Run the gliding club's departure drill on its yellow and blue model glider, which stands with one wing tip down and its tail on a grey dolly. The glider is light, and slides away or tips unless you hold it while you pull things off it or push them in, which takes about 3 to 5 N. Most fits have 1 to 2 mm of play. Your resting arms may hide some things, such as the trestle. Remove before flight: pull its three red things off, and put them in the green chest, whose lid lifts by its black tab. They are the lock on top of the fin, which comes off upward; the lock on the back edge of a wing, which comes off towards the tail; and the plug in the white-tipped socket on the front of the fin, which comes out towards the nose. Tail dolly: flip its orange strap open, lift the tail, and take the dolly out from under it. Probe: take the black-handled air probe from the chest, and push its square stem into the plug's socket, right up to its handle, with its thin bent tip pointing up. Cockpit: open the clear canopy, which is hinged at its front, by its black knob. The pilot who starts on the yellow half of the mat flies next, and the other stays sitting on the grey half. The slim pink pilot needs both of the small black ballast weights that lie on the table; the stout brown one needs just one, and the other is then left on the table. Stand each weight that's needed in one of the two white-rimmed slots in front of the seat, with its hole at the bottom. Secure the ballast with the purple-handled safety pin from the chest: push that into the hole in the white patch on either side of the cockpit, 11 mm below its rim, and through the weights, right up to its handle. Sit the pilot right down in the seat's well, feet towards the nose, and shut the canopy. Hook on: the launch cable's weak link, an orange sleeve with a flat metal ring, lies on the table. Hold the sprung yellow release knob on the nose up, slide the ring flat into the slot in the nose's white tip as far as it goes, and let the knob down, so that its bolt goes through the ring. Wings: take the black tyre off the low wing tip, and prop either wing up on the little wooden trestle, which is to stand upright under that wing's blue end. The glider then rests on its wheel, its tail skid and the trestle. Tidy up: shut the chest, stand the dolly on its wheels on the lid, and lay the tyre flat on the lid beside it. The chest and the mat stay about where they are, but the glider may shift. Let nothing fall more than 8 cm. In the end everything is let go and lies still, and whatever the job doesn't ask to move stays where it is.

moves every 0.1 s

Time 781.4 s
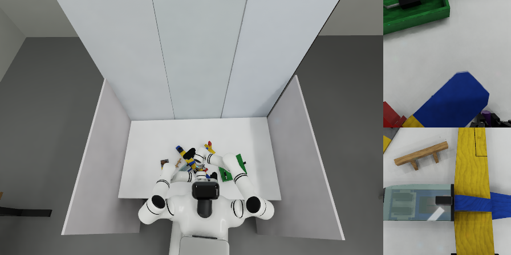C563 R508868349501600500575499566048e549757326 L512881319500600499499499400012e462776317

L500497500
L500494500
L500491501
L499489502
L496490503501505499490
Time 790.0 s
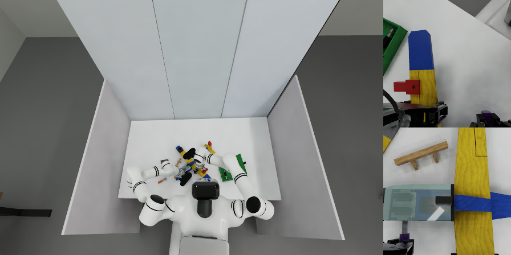C563 R508868349501600500575499566048e549757326 L488871336532594505432527432013e420767310

L494502506
L493502507
L493502508
L492502508
L491502509
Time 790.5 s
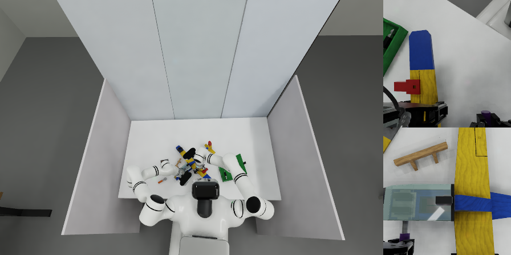C563 R508868349501600500575499566048e549757326 L488871336533594504432527432013e420766311

L490503509
L490503510
L489503510502500502500
L489503510502500503500
L490502509502499503500
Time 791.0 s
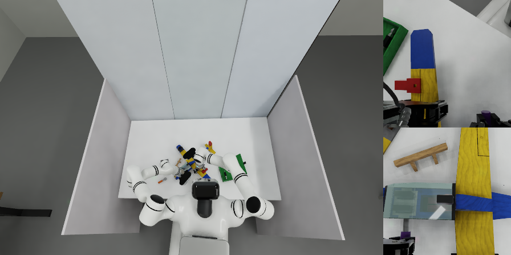C563 R508867349501600501575499566048e549757327 L487871337533594504432527432012e420766311

L491502508502499502500
L491502507
L491502507
L491502507
L491502507
L492502507
L492502506
L491502506
L492502507
L492502507
L492502507
L492502507
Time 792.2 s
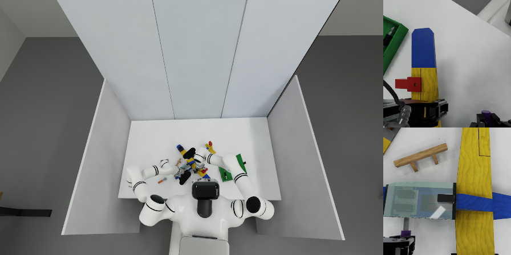C563 R508867349501600501575499566048e549757327 L487871337533594505432528432012e420766311

L491502507501500502490
L490503508
L490503509
L489503510502499502490
L488503510502499502490
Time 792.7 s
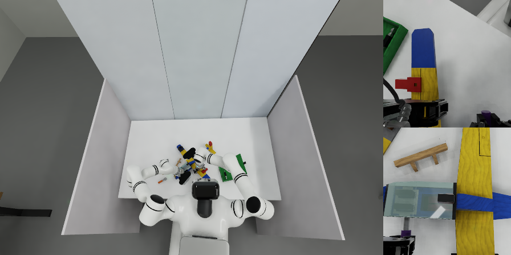C563 R508867349501600501575499566048e549757327 L487871337534594504431527433012e420766311

L488503511502499503490
L487503512502499503490
L487504512502499503490
L487504511502499502490
L487504511502499502490
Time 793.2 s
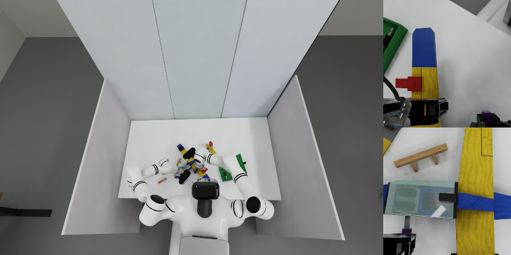C563 R508867349501600501575499566048e549757327 L487871338534594504431528433012e420766311

L487503511502498503490
L487503510502498503490
L487503510503499503490
L487503510503499503490
L488503510502499503490
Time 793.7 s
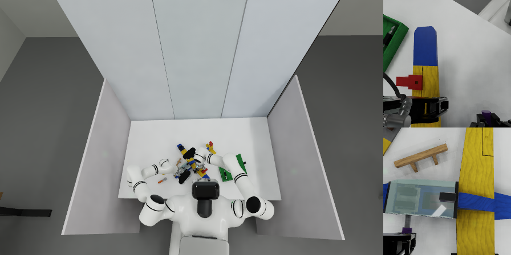C563 R508867349501600501575499566048e549757327 L486871338534594504432527432013e420766311

L488503509502499503490
L488503509502499503490
L488503509502500503490
L488503509502500503490
L488503509502499502490
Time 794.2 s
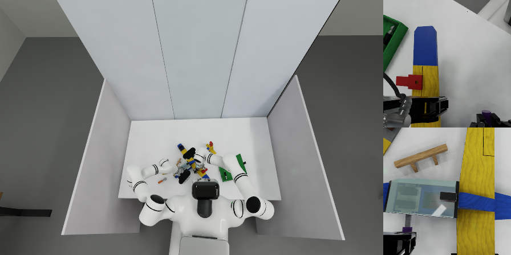C563 R508867349500600501575499566048e549757327 L486871339533594504431527433013e420766311

R501501498 L489503509502499502490
R501501498 L489503509502499502490
L489503509502499503490
R501501498 L489503509502498503490
R501501498 L488503508502499503490
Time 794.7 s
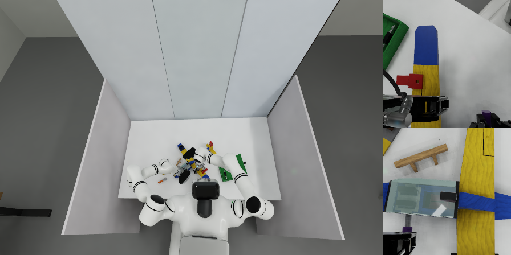C563 R508867349500600501575499566048e549757327 L486871339534594504432527432013e420766311

R501501498 L488503508502500502490
R501501498 L489503508502500502490
R501501498 L489503508502499503490
R501501498 L489503508502499503490
R501501498 L489503508502499503490
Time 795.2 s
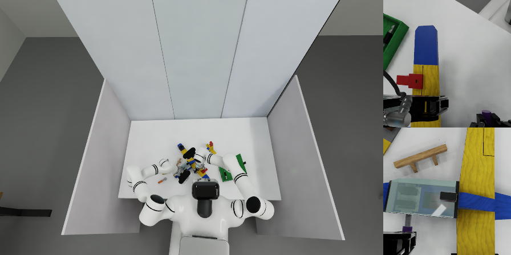C563 R508867349500600501575499566048e549757327 L486871339534594505432528432013e420766311

R501501498 L489503508502499502490
R501501498 L488503508502500502490
R501501498 L488503509502499503490
R501500498 L487504510501499503490
R501500498 L486504511502500503490
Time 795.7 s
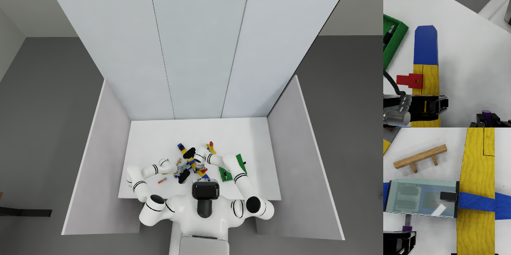C563 R508867349500600501575499566048e549757326 L486871339534594504431528433013e420766311

R501501498 L487504511502499503490
R501501498 L486504511502499503490
R501501498 L485504512502499503490
R501501497 L485504512502498503490
R501501497 L485504511502498503490
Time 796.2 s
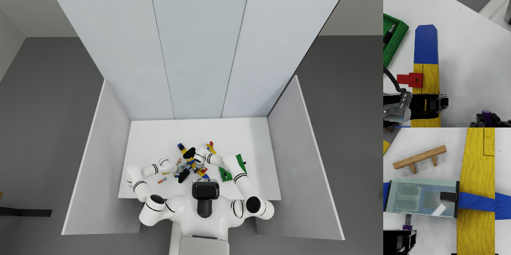C563 R508867350500600501575499566048e549757326 L486871340534594504431528433013e420766311

R501501497 L485504511502499503490
R501501497 L485504511502499503490
R501501497 L485504511502498503490
R501501496 L485504511502498503490
R501501496 L486504510502499503490
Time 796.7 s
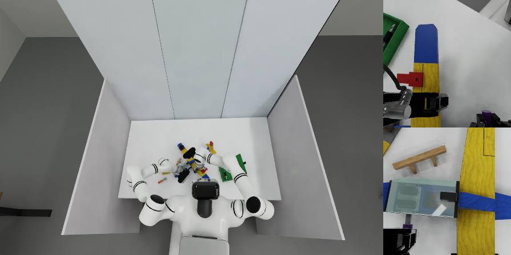C563 R508867350500600501575499566048e549757326 L485871340534594504431528433013e420766311

R502501496 L486504510502499503490
R502501496 L486504510502498503490
R502501496 L486504510502498503490
R502501496 L486504510502499503490
R502501496 L486504510502499503490
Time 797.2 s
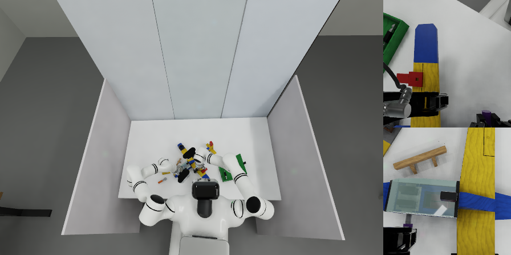C563 R508867350500600501575499566048e549757327 L485871340534594504431528433013e420766311

R502501496 L486504510502499503490
R502501496 L486504510502499503490
R502501496 L486504510502498503490
R502501496 L487504509503498503490
R502501496 L487504509503499504490
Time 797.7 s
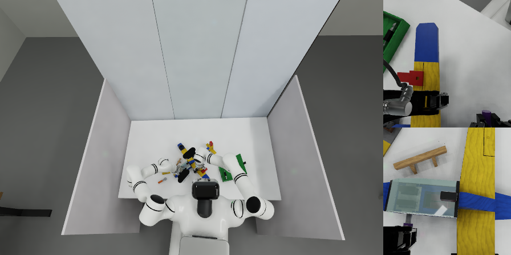C563 R508867350500600502575499566048e549757327 L485871340534594504432528432013e420766311

R502501496 L486504510502500503490
R502501496 L486504510502500503490
R502501496 L487504509502498503490
R502501496 L487504509502499503490
R502501496 L487504509503500503490
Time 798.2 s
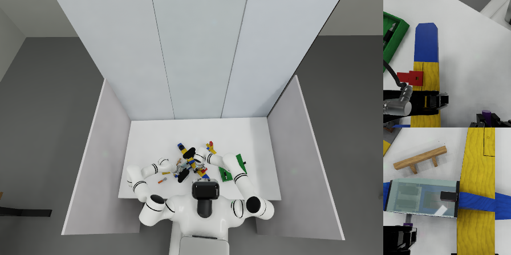C563 R508867350500600502575499566048e549757327 L485871340534594504432528433013e420766311

R502501496 L487504509502499503490
R502501496 L488503508502500503490
R502501496 L489503506502501503490
R502501496 L490503505502501503490
R502501496 L491503505503502502490
R502501496 L492502504502502502490
R502501496 L492502504
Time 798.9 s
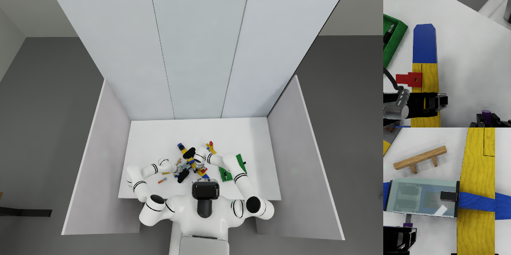C563 R508867350500600502575499566048e549757327 L485871340534594504430528434013e420766311

R502501496 L493502503
R502501496 L494502502502501502490
R502501497 L495502501502502502490
R501501497 L495502501
R501501498 L496502501501502501490
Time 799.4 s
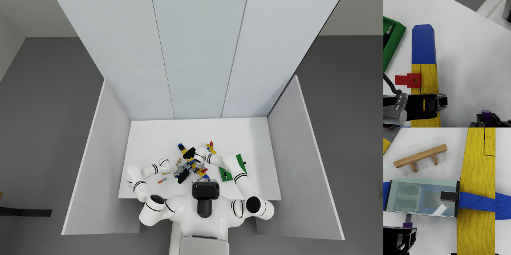C563 R508867349501600501575499566048e549757327 L485871340534594505429529436012e420766311

R501501498 L496501500
L497501500500501501490
L498501499
L499501498500501500490
R499500501 L500501497
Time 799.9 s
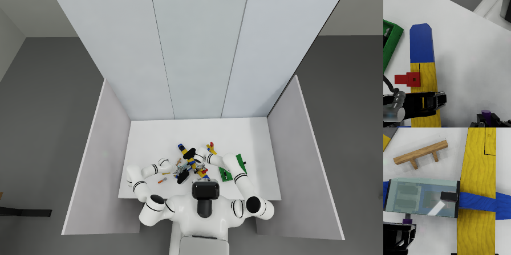C563 R509868348501600500575499566048e549758326 L485871340534594505427529438012e420766311

R499500501 L500501498
R499500502 L500501498
R498500502 L500501498
R498500501 L500501498
R498499501 L499501498
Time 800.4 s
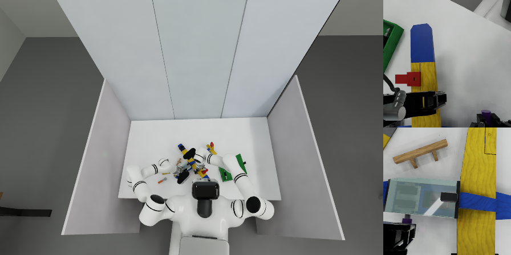C563 R509868348502600500575499566048e549758326 L485871340534594505427529438012e420766311

R499499501 L499501498
hold
hold
hold
L499500500500501500490
L499501501
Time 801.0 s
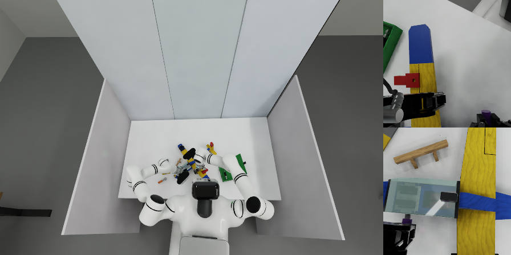C563 R509868348501600500575499566048e549758326 L485871340534594505427529439012e420766311

L498501502
L497501503501500501490
L497501503
L497501504
L496501504
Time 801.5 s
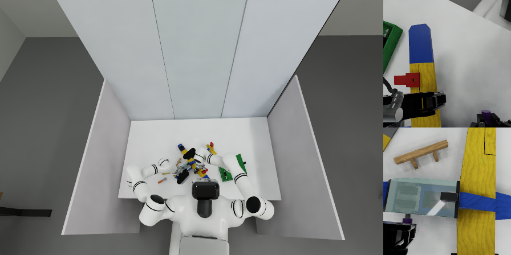C563 R508868348501600500575499566048e549758326 L485872340534594505427530439012e420766311

L496501504501501501490
L496501505
L496501505
L496501505
L496501505
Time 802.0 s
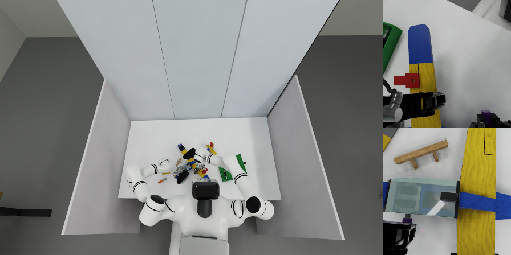C563 R508868348501600500575499566048e549758326 L485872340534594504426530439012e420766311

L496501505
L496501505
L496501505
L496501505
L496501505
L496501505
L496501505
L496501505
L496501505
L496501505
L496501505
L497500503
L498500502
L499500501
L500500500
L499500501501501500514
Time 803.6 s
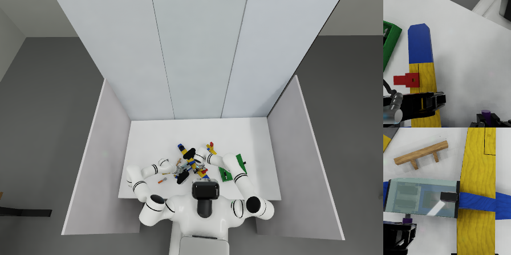C563 R508868348501600500575499566048e549758326 L484872340533594505426530439013e420766311

L499500501501501500510
L499500501500500500507
L501499503
L501499503
L501499503
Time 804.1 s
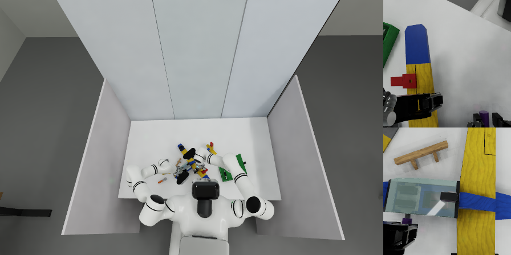C563 R508868348501600500575499566048e549758326 L484872339533594505426529440022e419766311

L503499500
L504499497
L504499497
L504500496
L504500495
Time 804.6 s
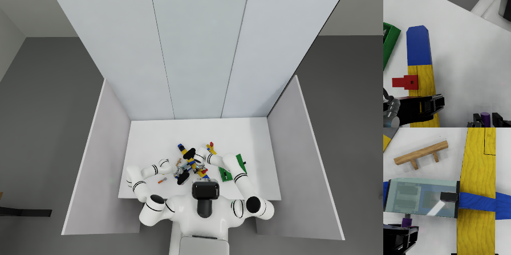C563 R508868348501600500575499566048e549758326 L485872339533594505426529439022e419766311

L505500495
L504500495
L504500495
L504501495
L504501496
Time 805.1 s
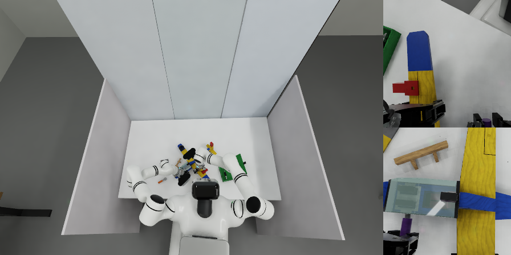C563 R508868348501600500575499566048e549758326 L486872337533594506426529440022e420766311

L503500495
L503500495
L503501496
L503501496
L503500495
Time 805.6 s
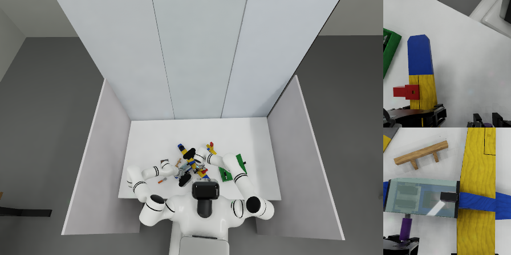C563 R508868348501600500575499566048e549758326 L488871336533594506426530440022e420766311

L503500495
L503500496
L503501495
L502501496500500500478
L501501497500500500478
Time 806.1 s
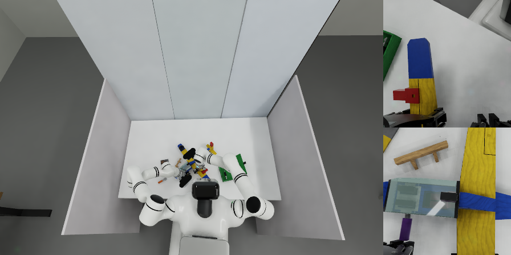C563 R508868348501600500575499566048e549758326 L488871335533594506426530439005e420767310

L501500498500501500490
L501500498
L501500498
hold
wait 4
L500500501
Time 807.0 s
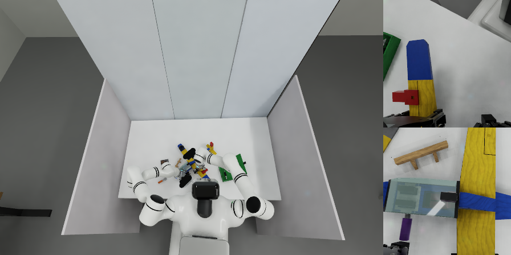C563 R508868348501600500575499566048e549758326 L489871335533594506426530440000e420767310

L499500502
L498501503
L497501504
L498500503
L498500504
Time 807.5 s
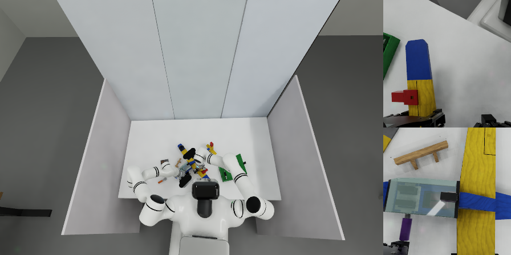C563 R508868348501600500575499566048e549758326 L488872335533594505425529440000e420767311

L497500505
L497501504
L497500505
L497500505
L497500505
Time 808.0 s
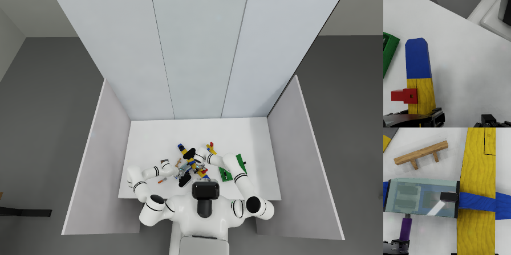C563 R508868348501600500575499566048e549758326 L488872335533594505425529440000e420767311

L497500505
L497500505
L497500505
L497500505
L497500504
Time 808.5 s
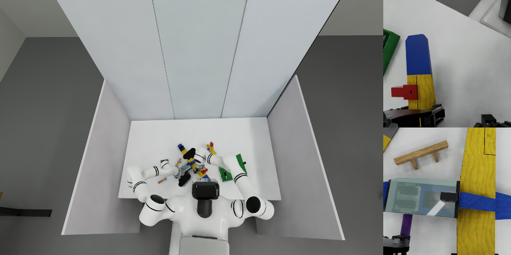C563 R508868348501600500575499566048e549758326 L487872336533594505426529440000e420767311

hold
hold
R500500500500500500515 L500498500
R500500500500500500515 L501496499
R500500500500500500513 L501496499
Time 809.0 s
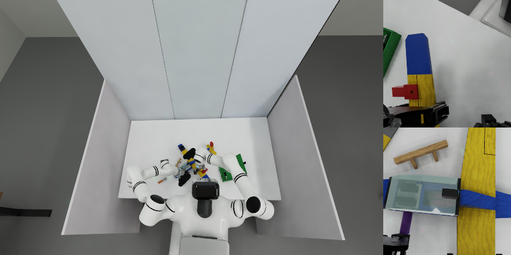C563 R509868348501600500575499566059e549758326 L487871337533594506426530440000e420766311

L502497498
L501497498
L501496498
L501496498
L501497498
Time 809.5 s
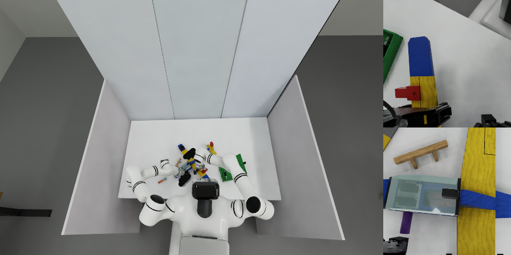C563 R509868348501600500575499566061e549758326 L487870336533594506426530440000e419765311

L501497498
L501497498
L502497498
L501497497
L501497497
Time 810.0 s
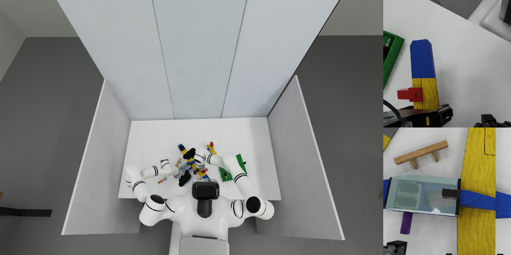C563 R508868348501600500575499566061e549758326 L488868336533594506426530440000e419765311

L501497498
L501497498
L501497498
L501498498
L501499498
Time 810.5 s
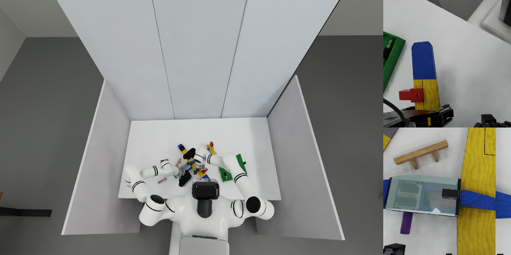C563 R508868348501600500575499566061e549758326 L488867335533594506426530440000e418763311

hold
hold
hold
L500490500e497491505
L498470502e492470513
L495456500e489454517
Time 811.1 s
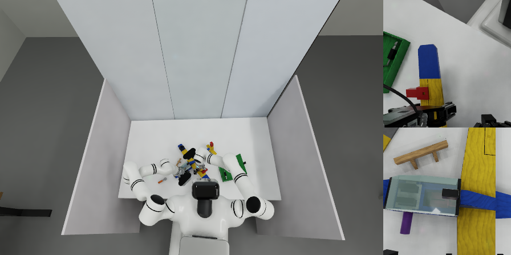C563 R508868348501600500575499566061e549758326 L487859336533594505426529439000e417758314

L495463497e492459512
L497483497e497481505
L499497498
hold
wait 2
R500497500
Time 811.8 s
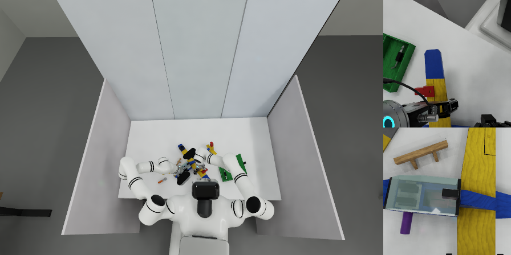C563 R508868348501600500575499566061e549757327 L486852335533594506426530440000e415748317

R499494500
R500490501
R501488501
R501489502501500501500
R501490502503500502500
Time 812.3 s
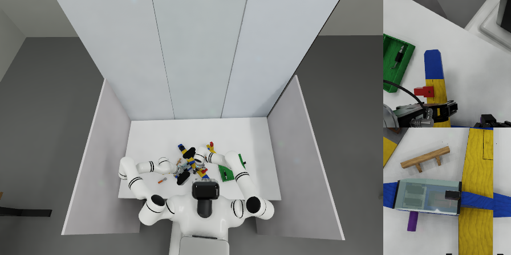C563 R507863348500600501575500566061e553755329 L486852335533594506426530440000e415749317

R502494502508500505500
R502498502513501509500
R503499501514500511500
R503499502515499511500e538517495
R502500502515500510500e538529486
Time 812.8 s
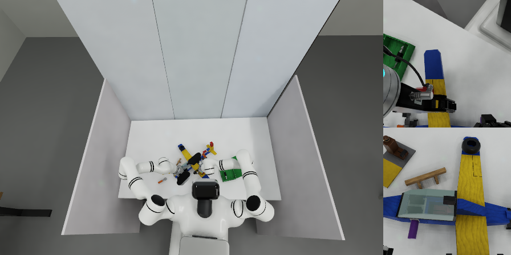C563 R507861349483595525577497564061e569757329 L486852335533594506426530440000e415749317

R502501499514501510500
R502501498514501511500
R503501498515501511500e534539465
R503501499515501510500e533541456
R502503495513502511500
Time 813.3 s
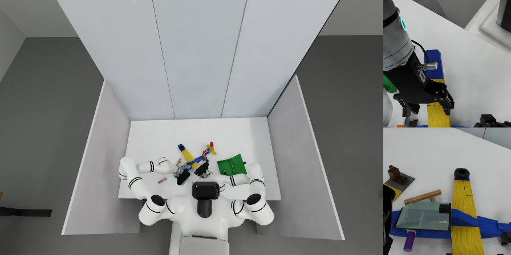C563 R507861350466580550579495561061e584773315 L486852335533594506426530440000e415749317

R500502495508501508500
R501502496504501503500
Re505511481
R499501498e504509484
R500501498
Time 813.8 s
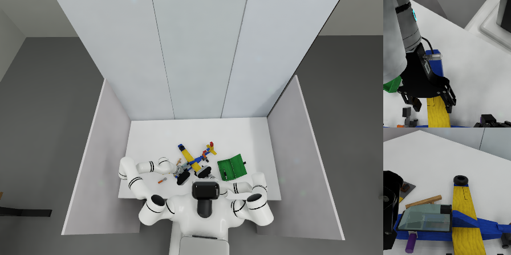C563 R508861349463575555580496560061e589780305 L486852335533594506426530440000e415749317

hold
hold
hold
hold
hold
